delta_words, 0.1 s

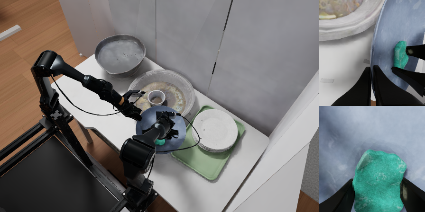R -6 1084 548, -13 96 24, 99 12 5, 56. L -100 1045 625, 61 78 -16, 66 -61 -44, 3. Camera 1198, 0 83 55, 100 0 0

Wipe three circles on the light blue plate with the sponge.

R right 33 down 3 away 7 tipaway 0 close 16 L right 1 up 1 away 1 tipaway 0 close 3
